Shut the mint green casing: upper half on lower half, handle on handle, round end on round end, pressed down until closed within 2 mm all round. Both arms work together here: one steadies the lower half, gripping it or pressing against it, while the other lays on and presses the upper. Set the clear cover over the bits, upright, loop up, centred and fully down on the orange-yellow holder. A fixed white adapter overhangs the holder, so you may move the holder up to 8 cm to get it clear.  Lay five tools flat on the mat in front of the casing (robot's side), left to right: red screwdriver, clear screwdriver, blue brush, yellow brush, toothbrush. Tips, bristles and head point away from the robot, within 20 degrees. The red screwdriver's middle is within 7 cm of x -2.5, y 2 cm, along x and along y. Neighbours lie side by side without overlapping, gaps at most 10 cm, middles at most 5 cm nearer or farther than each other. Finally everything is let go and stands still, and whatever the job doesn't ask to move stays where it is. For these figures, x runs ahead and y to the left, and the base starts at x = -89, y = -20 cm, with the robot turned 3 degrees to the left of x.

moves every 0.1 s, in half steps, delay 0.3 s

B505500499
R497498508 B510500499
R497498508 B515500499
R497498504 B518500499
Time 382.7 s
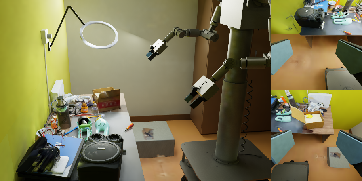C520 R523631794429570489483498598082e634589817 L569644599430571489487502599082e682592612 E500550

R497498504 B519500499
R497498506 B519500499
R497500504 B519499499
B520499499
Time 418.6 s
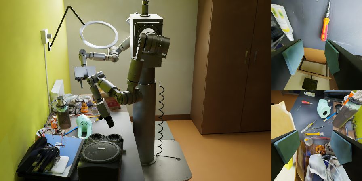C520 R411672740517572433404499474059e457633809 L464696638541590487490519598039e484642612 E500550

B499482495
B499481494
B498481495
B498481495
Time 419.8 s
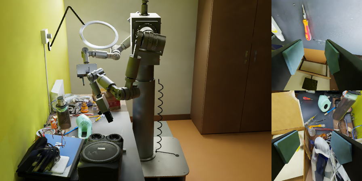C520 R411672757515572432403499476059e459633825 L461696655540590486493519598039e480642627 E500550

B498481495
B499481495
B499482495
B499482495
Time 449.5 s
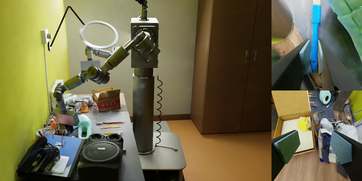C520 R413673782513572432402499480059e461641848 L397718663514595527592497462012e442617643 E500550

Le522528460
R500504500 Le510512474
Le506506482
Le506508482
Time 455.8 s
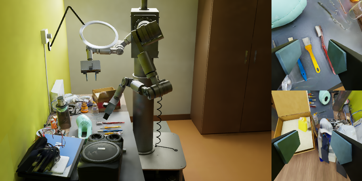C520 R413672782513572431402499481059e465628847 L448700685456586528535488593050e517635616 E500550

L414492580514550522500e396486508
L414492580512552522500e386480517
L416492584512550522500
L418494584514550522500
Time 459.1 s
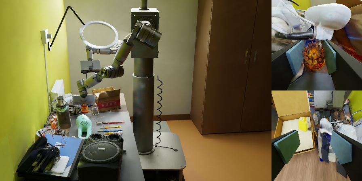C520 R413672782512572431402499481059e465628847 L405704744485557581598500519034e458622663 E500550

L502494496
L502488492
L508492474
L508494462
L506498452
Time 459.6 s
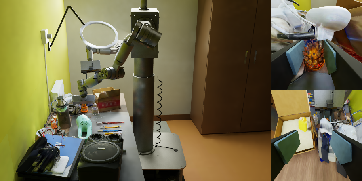C520 R413672782512572431402499481059e465628847 L405704743485557581598499519034e459623658 E500550

L504498448
L502502460
L500504476
L500504488
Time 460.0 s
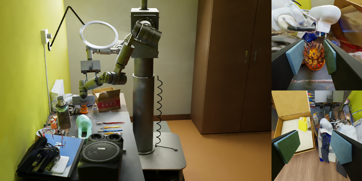C520 R413672782512572431402499481059e465628847 L406703733484557581598500519034e462626649 E500550

L500508492
L500504498500500500518
L498498500500500500518
L498498500500500500508
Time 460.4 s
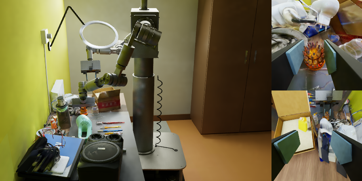C520 R413672782512572431402499481059e465628847 L406704729484557580598500519034e463626645 E500550

hold
hold
hold
hold
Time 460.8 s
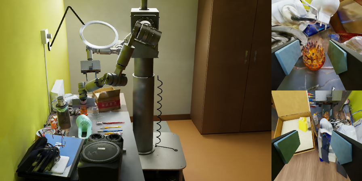C520 R413672782513572431402499481059e465628847 L406705729485557581598499519050e463626644 E500550

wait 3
L504490482
L508484464
L512484456
L512482454
L530482472500510500500
L548484490500520502500
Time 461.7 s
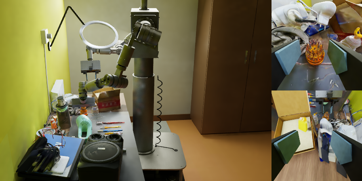C520 R413672782512572431402499481059e465628847 L407701724485557581598499519050e465626638 E500550

L558490508500524502500
L566496522502526500500e512510508
L550502526502524498500e508512526
L532506528502518498500
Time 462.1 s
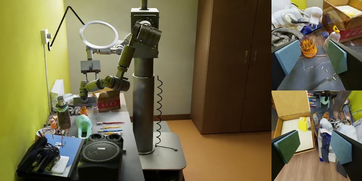C520 R413672782512572431402499481059e465628847 L416698721494557582600500507050e467626632 E500550

L514502516500508500500
L502498504
hold
hold
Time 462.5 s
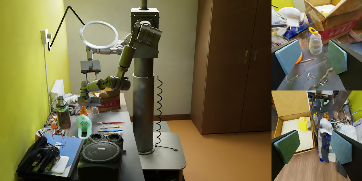C520 R413672782513572431402499481059e465628847 L425699726506556583600499493050e467628635 E500550

hold
L500510516
L500522532
L500522536
L500518532
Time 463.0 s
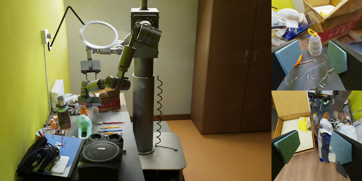C520 R413672782513572431402499481059e465628847 L425701727506557582600499494050e467628638 E500550

L502514528
L502510522
L500510518
L500508516
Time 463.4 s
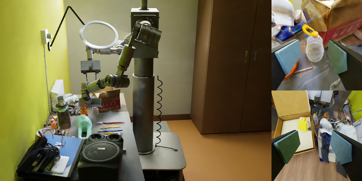C520 R413672782513572431402499481059e465628847 L426705733507557582600499493050e465628646 E500550

L500502510502500500473
L500500504500500500473
L500498502500500500485
L500498500500500500485
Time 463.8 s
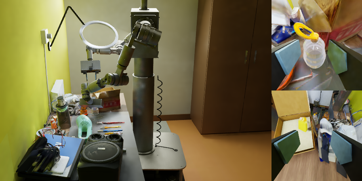C520 R413672782513572431402499481059e465628847 L426707736507556582600499493039e465628650 E500550

L500498500500500500485
hold
hold
hold
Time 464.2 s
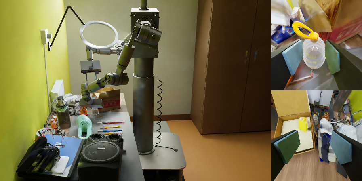C520 R413672782513572431402499481059e465628847 L426707736506557582600499493039e465628649 E500550

hold
L498484494
L496468490502498500490
L490448470504494498490
L486434454504492498490
L480432452502490500490
L476428458502490500490
L468438480500488500490e508492462
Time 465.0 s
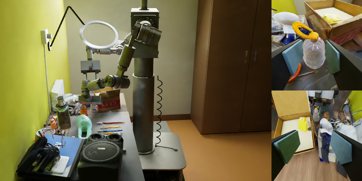C520 R413672782513572431402499481059e465628847 L423695732503554584600498497039e466628639 E500550

L460452500496484500490e506498488
L452474512496482502490
L446494518496482504490
L458512510496486502490
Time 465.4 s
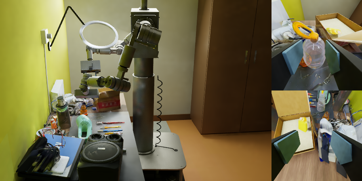C520 R413672782513572431402499481059e465628847 L416682727494554584600497508039e467626629 E500550

L476520508498492500490
L488530504e510514530
L498536502e512516532
L500530502
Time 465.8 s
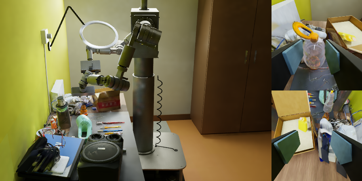C520 R413672782513572431402499481059e465628847 L407685729485556581598499519039e466626632 E500550

L500522500
L500518500
L500518500
L500510500
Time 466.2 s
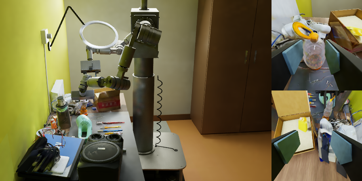C520 R413672782513572431402499481059e465628847 L406691729484557581598500519039e467628637 E500550

hold
hold
hold
L500500502
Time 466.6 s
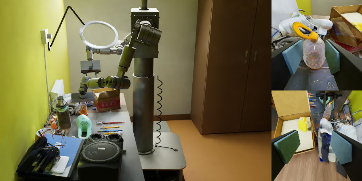C520 R413672782513572431402499481059e465628847 L406694729484557581598500519039e467629639 E500550

L502502502
L502504500
L500504500
L500502502
L500504500
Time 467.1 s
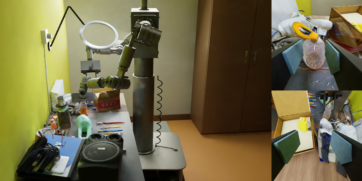C520 R413672782513572431402499481059e465628847 L406694729484557581598500519039e467629639 E500550

L500504500
L500502500
L500504500
L498504500
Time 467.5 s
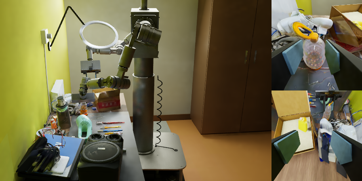C520 R413672782513572431402499481059e465628847 L406695729484557581598500519039e467629640 E500550

L500502500
L500504500
L500504500
L500504500
